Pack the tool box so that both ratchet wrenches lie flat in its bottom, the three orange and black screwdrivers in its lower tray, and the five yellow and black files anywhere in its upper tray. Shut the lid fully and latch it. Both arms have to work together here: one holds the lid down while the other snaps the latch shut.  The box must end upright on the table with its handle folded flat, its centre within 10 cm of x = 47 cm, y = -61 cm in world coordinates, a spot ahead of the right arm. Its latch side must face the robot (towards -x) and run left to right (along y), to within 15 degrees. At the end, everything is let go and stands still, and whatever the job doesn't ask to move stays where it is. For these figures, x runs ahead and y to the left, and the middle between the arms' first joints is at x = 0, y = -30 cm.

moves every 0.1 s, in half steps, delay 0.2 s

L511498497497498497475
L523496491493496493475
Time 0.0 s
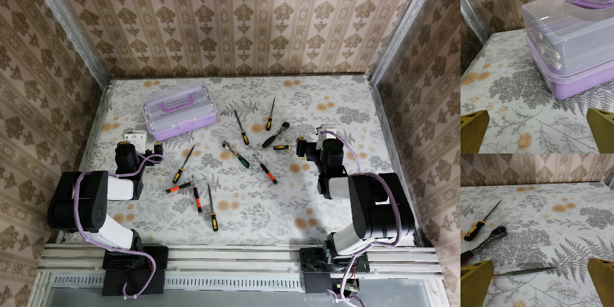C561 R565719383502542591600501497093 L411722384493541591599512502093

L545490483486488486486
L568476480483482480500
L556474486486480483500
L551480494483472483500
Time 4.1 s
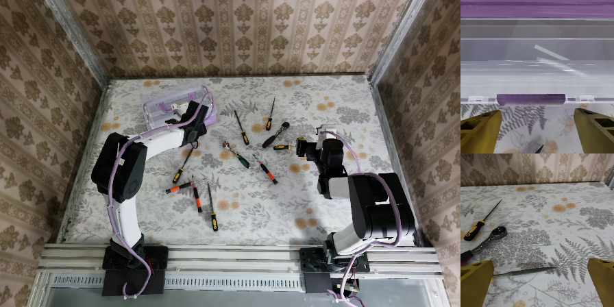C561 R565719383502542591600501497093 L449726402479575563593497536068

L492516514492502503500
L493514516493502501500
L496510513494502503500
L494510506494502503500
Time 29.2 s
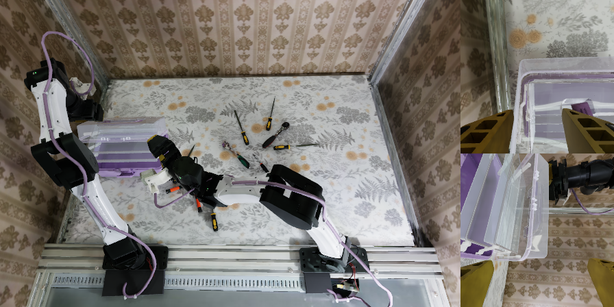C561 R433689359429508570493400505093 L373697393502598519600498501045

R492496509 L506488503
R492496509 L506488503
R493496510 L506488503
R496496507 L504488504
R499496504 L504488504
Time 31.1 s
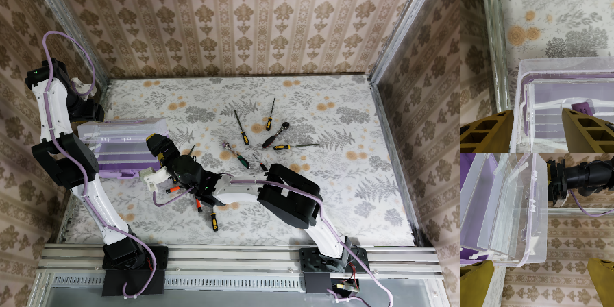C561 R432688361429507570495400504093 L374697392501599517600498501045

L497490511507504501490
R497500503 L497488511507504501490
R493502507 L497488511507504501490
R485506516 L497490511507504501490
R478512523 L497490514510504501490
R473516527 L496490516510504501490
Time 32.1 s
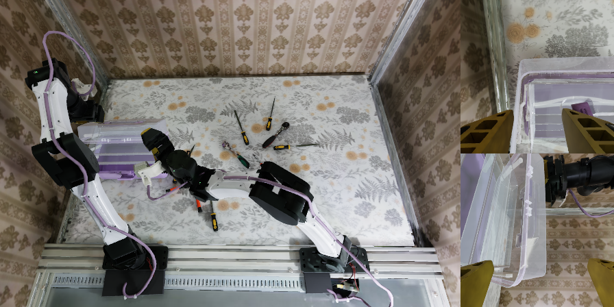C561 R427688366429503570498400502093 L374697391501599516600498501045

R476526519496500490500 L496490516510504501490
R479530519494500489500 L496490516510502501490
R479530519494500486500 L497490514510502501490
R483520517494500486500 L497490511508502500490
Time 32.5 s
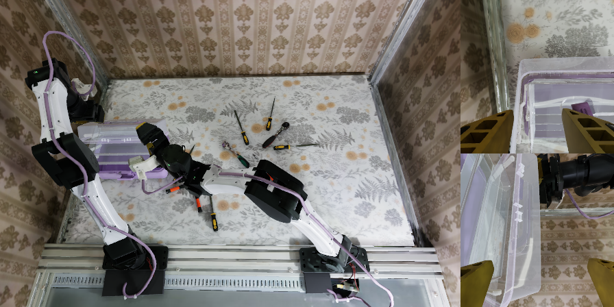C561 R423686370429500570500400501093 L374697391501599516600498501045

R485510516493498487500 L497490511508502500490
R485508513493498487500 L497490511508502500490
R485510513493500487500 L497490511508500500490
R489520509493500487500 L497490511508500500490
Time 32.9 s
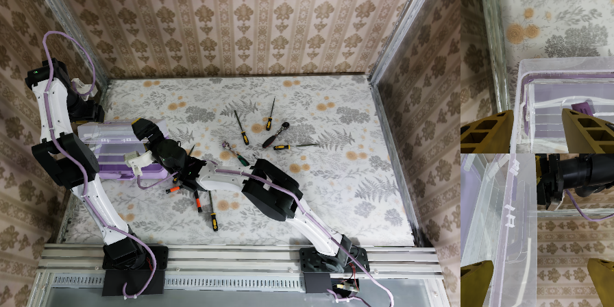C561 R420684373429501570500400501093 L374697391502599516600499500045

R493522507493500487500 L497490511507500501490
R499522504494500489500 L496490510507500501490
R500520503496500490500 L496490510507500501490
R500520503496500493500 L496492510507500501490
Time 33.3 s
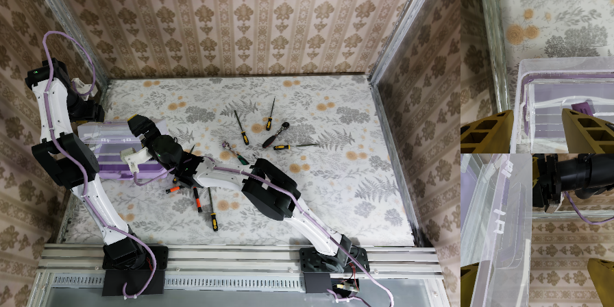C561 R418683374429502570498400502093 L375697391502599516600498500045

R501520504496500493500 L496490510507500501490
R500520503496500493500 L496490510507500501490
R501520504496502493500 L496490510507500501490
R503518503496502493500 L497490509507500501490
R503518503496502493500 L497490509507500501490
R503520503496502493500 L497492509507500501490
R503518503496502493500 L497492509507500501490
R503518503496502493500 L497492509506500500490
R503518503496502493500 L497492509506500500490
R503518503496502493500 L497492509507500501490
R503518503496502493500 L497490509507500501490
R503518503496502493500 L497492509506500500490
R503516503496502493500 L497492509506498500490
R501512501 L497492509506498500490
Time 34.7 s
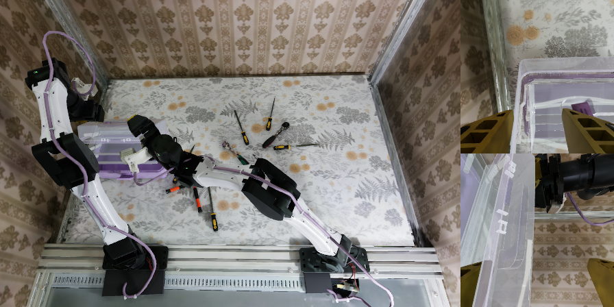C561 R418684374428504570497400503093 L374697392501599517600499499045

R501508501 L497492509506498500490
R501506501 L497492509506498500490
R501504501 L497492509506498500490
R501504501 L497492509506498500490
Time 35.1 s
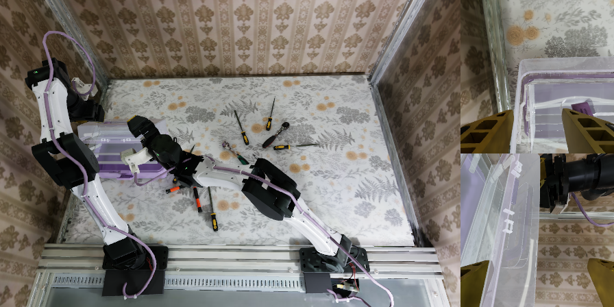C561 R418685374428506570495400504093 L374697392501599517600499499045

L497492509
L499492507
L499492507
L499494507
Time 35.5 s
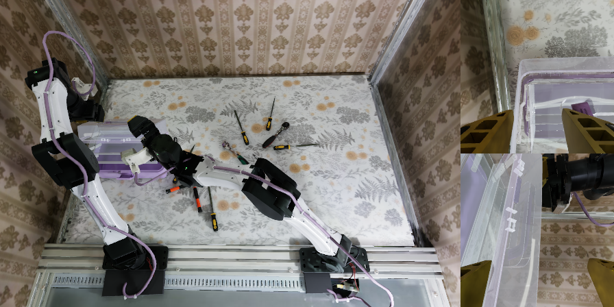C561 R418685375429507570494400504093 L374697392501599517600499499045

L499492507
L499494507506498500518
L497494506506498500518
L499494504503498500514
L500496497
L500498494
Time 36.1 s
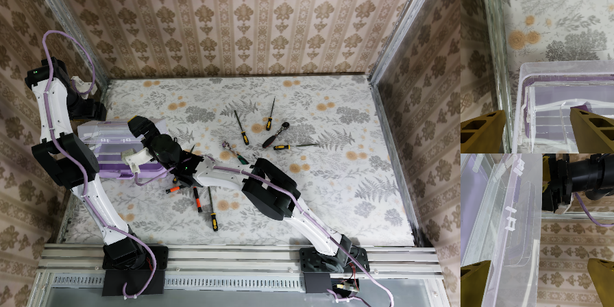C561 R418686375429507570494400504093 L374697393501598519600499499061

L503504491
L503506489
L503506489
L503498497499498499500
L503490503503498500500
L501474513510494501500
L504462518514490503500
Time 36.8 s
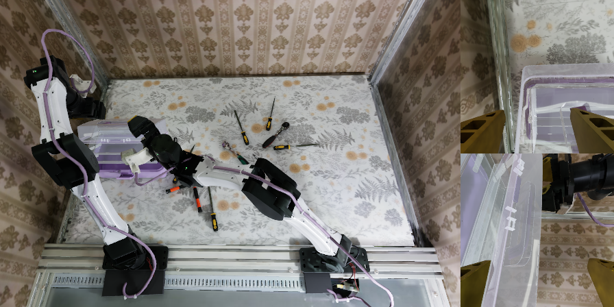C561 R418686375429507570494400504093 L374695394500598522600500499061

L504452507516478498500
L506444494517466494500
L508440474515454490500
L508434463515446487500
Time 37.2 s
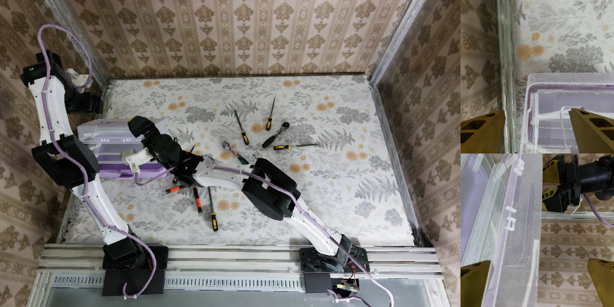C561 R418686375429507570494400504093 L373691397498596528600501503061

L505440455514442483500
L503452452511442480500
L503470449508440477500
L498482442507440476500
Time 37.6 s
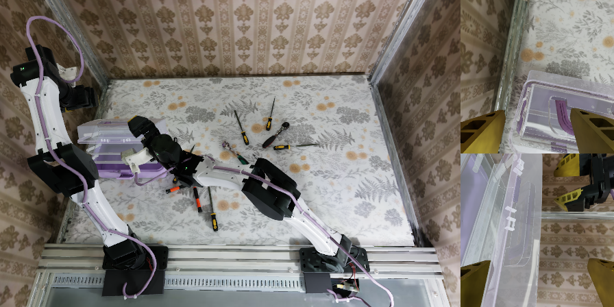C561 R418686375429507570494400504093 L375679393495593537597496523061

R499494504 L495492436500438475500
R499492507 L495498434496440473500
R497482517 L495504431493440473500
R497480525497500497500 L501516419487440470500
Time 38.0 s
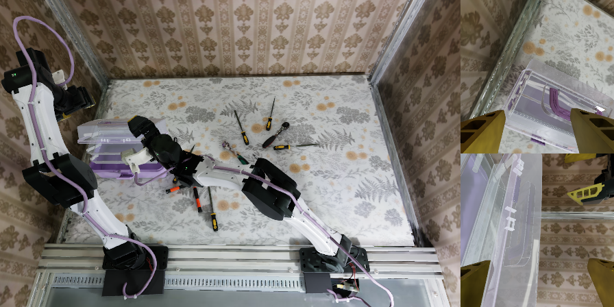C561 R418685375429507570494400504093 L375674386494592540587486546061

R496482535497500494500 L505518412487438470500
R497482542496498493500 L508516409489438472500
R496486544496498493500 L511520415489438472500
R495490542494496492500 L514526424489438472500
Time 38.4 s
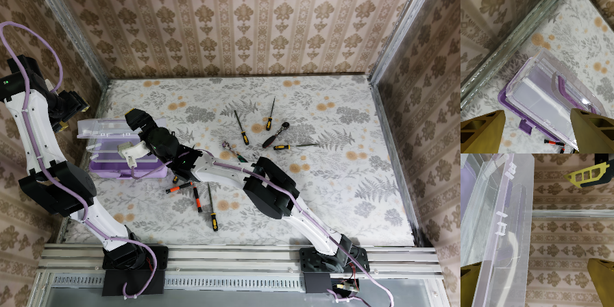C561 R417680379430507571495400504093 L375674377494592538570477567061

R492494540494494492500 L519542438484440473500
R490496538494494492500 L524556450480440472500
R487498535493492493500 L525562460477442472500
R487500530493492493500 L524560467477446475500
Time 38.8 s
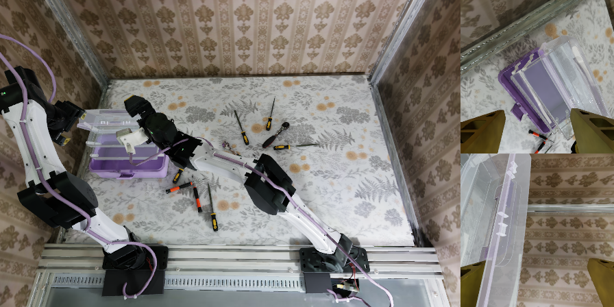C561 R417676387432509572493400506093 L377676369495594534548472583061

R487504516494490494500 L521548470480456480500
R489508506494490494500 L522544474483462486500
R489508497496490496500 L521542476486466489500
R489508497497492497500 L518540476487470490500
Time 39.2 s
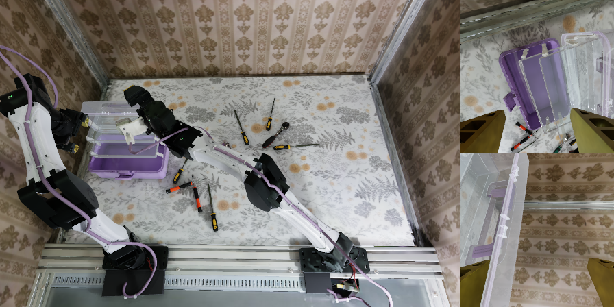C561 R417675393432511573492401508093 L379682366499596527525474593061

R489508497497492497500 L514530477490472493500
R490506499499492499500 L511524480493476496500
R491506497499492499500 L514524480493476496500
R491506494499492499500 L514528480493478496500
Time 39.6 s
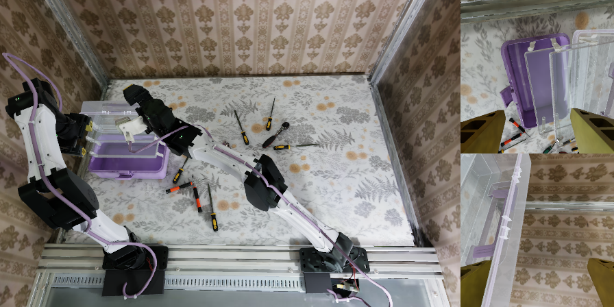C561 R416675394432513572490401509093 L381687365501597524512476596061

R491504494499492499500 L511526480491480497500
R491506494500492500500 L508520480493486499500
R493506496500492500500 L507514482493490499500
R493506496500492500500 L507514482493492501500
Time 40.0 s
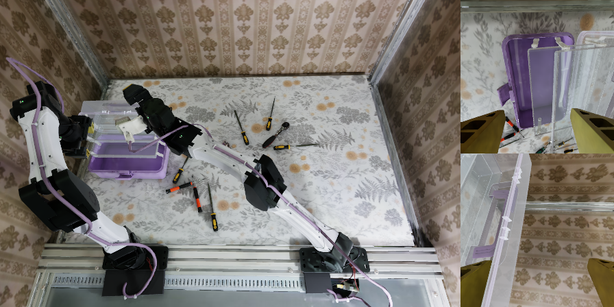C561 R416675394432514572490401509093 L382689365502597524504476597061

R493506496500492500500 L506514480492494500500
R493506496500494500500 L507514479492494500500
R493506496500494500500 L507514479492494500500
R493506496500494500500 L507514479492494500500
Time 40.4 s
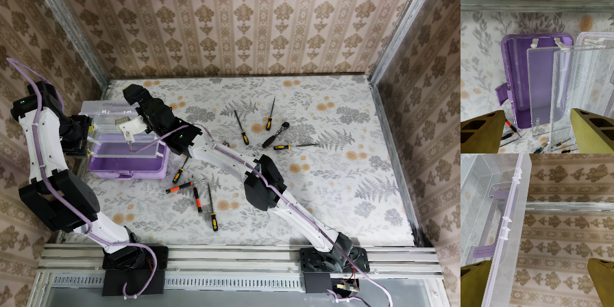C561 R416675394432514572490401509093 L382689365501597524503476597061

R493506496500494500500 L507514479492494500500
R493506496500494500500 L507514479492496500500
R493506496500494500500 L506514477492496500500
R493506496 L507514479492496500500
R494506497 L507514479492496500500
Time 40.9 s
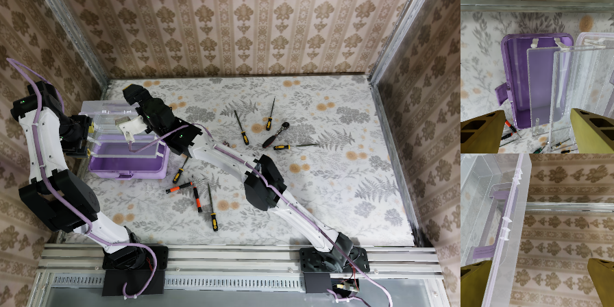C561 R416675394431514571490401509093 L382689365501597524502476597061

R494504497 L507514479492496500500
R496504499 L507514479492496500500
R496504499 L506514477492496500500
R497504500 L504510482493496501500
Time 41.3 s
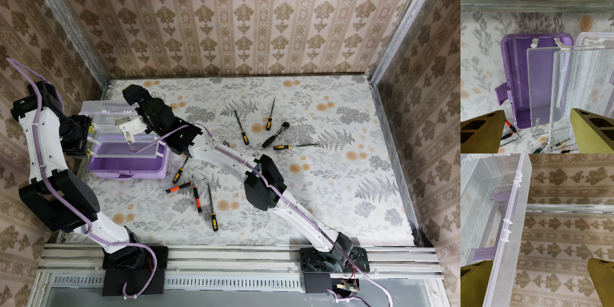C561 R416675393430514570490401509093 L382689365501597524502476597061

R497504500 L501506487493496501500
R499504501 L501506490496496501500
R499504501 L500506489494498503500
R499504501 L500506489494498503500
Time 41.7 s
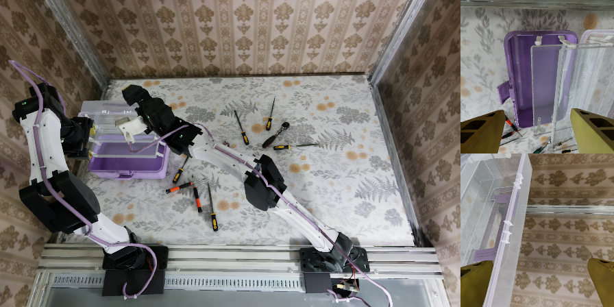C561 R415675393429514570490401509093 L383690364502597523502477597061

R499504501 L499504490494498503500
R499504501 L499504490494498503500
R499504501 L497504489494498503500
L497504489494498503500
R499504501 L497504489494496503500
L497504489494498503470
L497504489494498503470
L497504489494498503484
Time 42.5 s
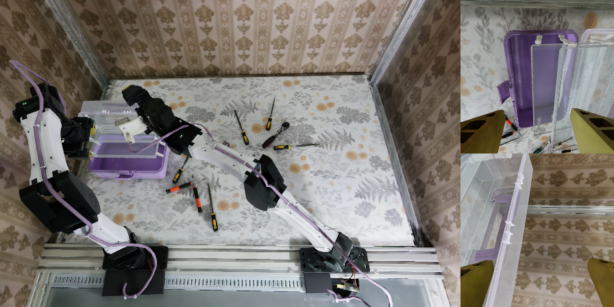C561 R415675393429514569489401509093 L383690364502597523501477597055

L497504489494498503500
L497504489494498503500
L497504489
L497506497
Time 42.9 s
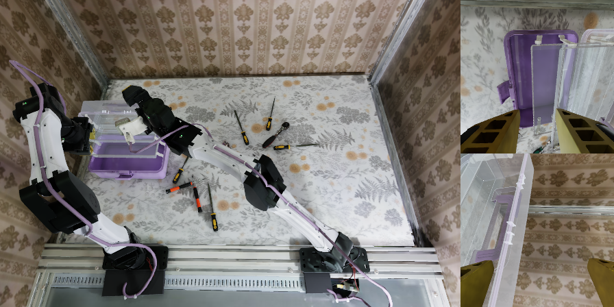C561 R415676393429514569489401509093 L383690364502597523501477597032

L497510506
L494516523
L492522537
L486532551
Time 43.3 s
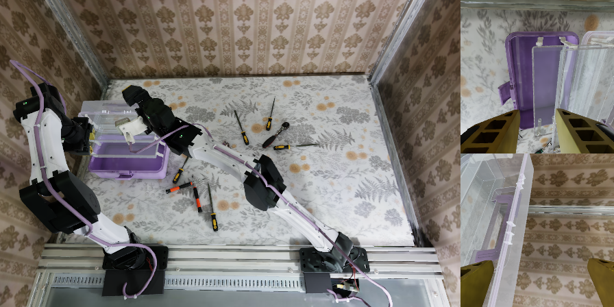C561 R415676393429514569489401509093 L383690364501597522501478597032

L482536564499500499500
L482526552
L485526544
L489526537
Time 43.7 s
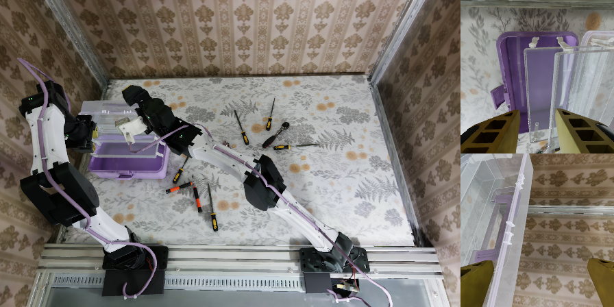C561 R415675393429514569490401509093 L383694368502598520501480598032

L490530535
L493536530
L494538523
L494542517
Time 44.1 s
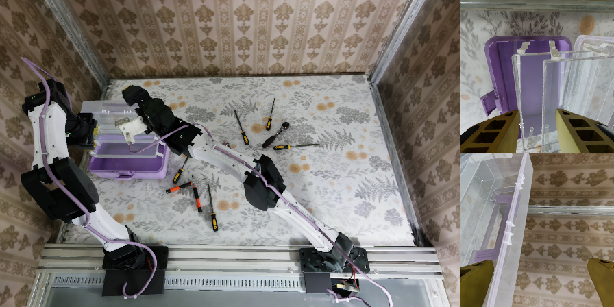C561 R415675393429514569490401509093 L382696372501598522502478598032

L496544513
L496540513
L496540513
L496542513
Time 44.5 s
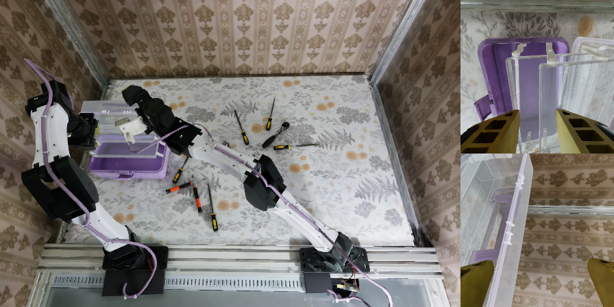C561 R415675393429514569489401509093 L381698373501597523502477597032

L499540510493500499500
L499534510493500499500
L497530509493500499500
L496528507
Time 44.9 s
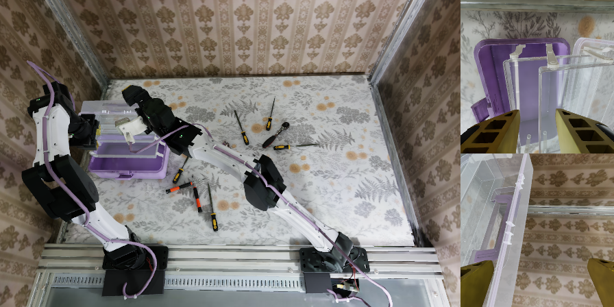C561 R415675393429514569489401509093 L381700374501597523502477597032

L494528506
L494526506
L494526506
L494526506
L494528506
L494526506
L494522506
L496516504
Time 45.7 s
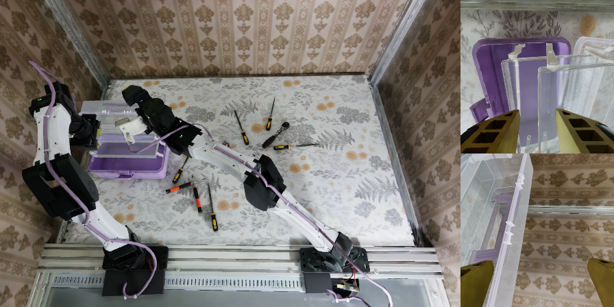C561 R415675393429514569489401509093 L381701374501598522502478597032

L496514504
L496514504
L496514504
L496514504
L497512503
L497508503
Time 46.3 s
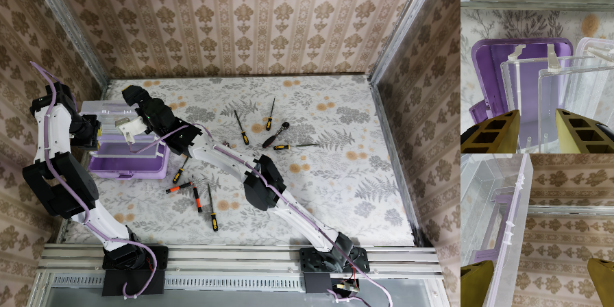C561 R415675393429514569489401509093 L381702374501598521502479598032

hold
hold
hold
hold
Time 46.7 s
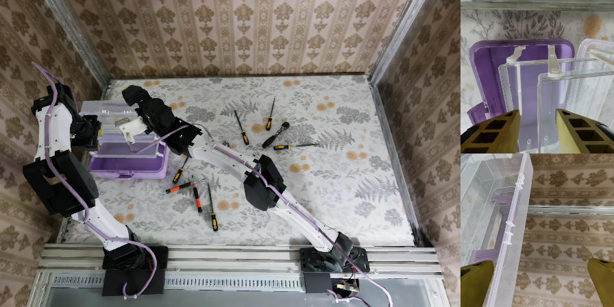C561 R415675393429514569489401509093 L381703375501598520502480598032

L500502500500500500468
L500502500500500500468
L500500500500500500486
hold
hold
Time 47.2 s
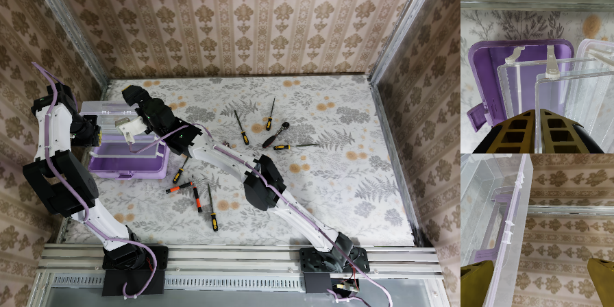C561 R415675393429514569489401509093 L381703375501598521502479598003

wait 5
L500496500
L501490501
L501478507
L501468513
L500460525
L502456535
L504460541
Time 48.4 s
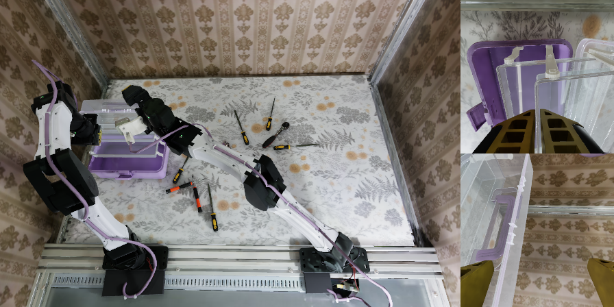C561 R415675393429514569489401509093 L381703376501598519502481598003

L509464545506502500498
R508500491 L512474542506502497498
R518502482 L513480544506502497498
R541500462 L513484544507500496498
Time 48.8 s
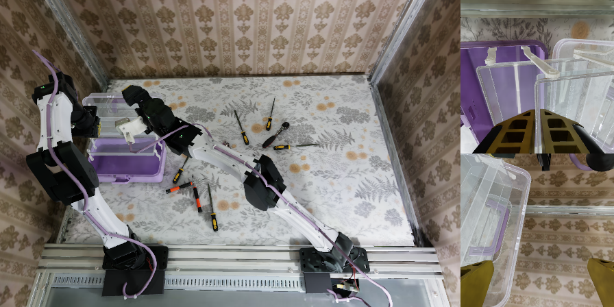C561 R415676393429514569490401509093 L379701383499598518502482598003

R560460444503500506500 L513488544507500496498
R553436452506500508500 L513482532510500496498
R552428447507500513500 L512482531510500496498
R553428440507500516500 L512484534510500496498
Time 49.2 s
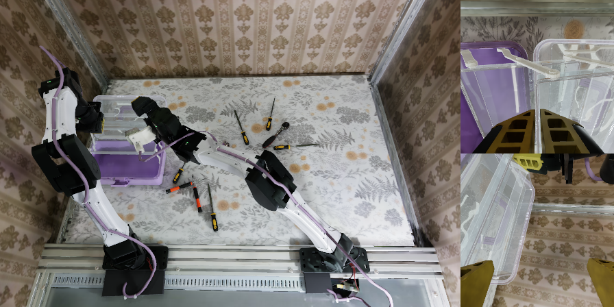C561 R421685390431521569483402513092 L380705389499599517502483599003

R553442440504502513500 L510484538511502497498
R563434450502506516500 L512486540511502497498
R575432459496512518500 L512488540511502497498
R586442464492516517500 L509488540511502497498
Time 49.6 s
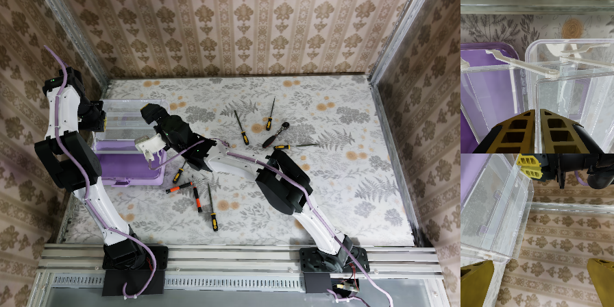C561 R429685382430521568483402513092 L380707391500599516501484599003

R592444473486522517500 L509488540511502497498
R597450478482526518500 L510488538511500497498
R605462482477528517500 L510494538510500499498
R585472488482524513500 L509494534510500499498
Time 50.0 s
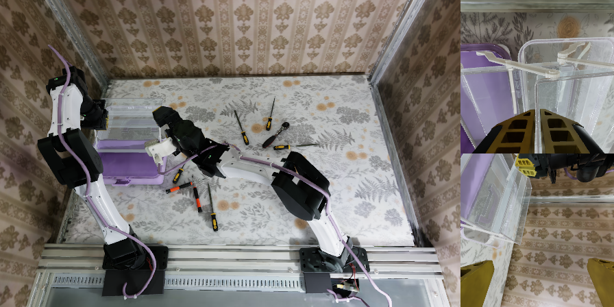C561 R439682377433522571487403518092 L380709394500599516502484599003

R588482488479524510500 L509496531510500499498
R598496489475526509500 L507496530510500499498
R614506489470530507500 L506500531510500499498
R623502489469534509500 L506498531508500500498
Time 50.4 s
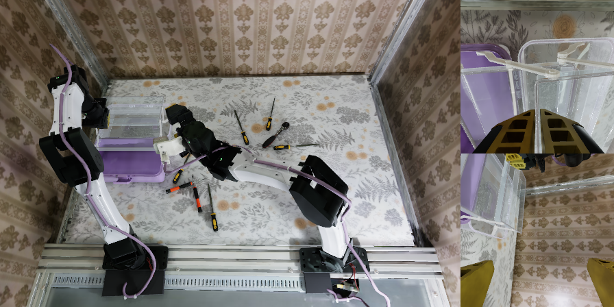C561 R449678374438523575496404526092 L381709396501599517502483599002

R623498489470534510500 L507498530508500500498
R620502487470534510500 L506498528507500499498
R622508485469534509500 L506498525507500499498
R623514484468534510500 L506498525507500499498
